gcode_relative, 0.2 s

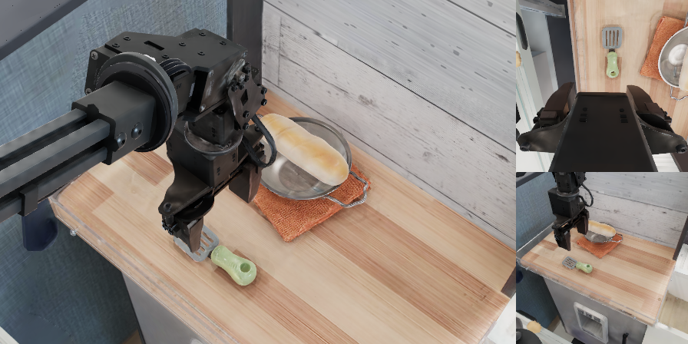R 237 61 130, -1 1 -100, 100 3 -1, 56. Camera 30 -173 624, 42 39 -82, 68 -74 0

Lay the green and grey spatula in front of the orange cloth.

G91 G1 X0.1 Y0.4 Z1.7 A0.1 B-0.3 C0.1 S55.9
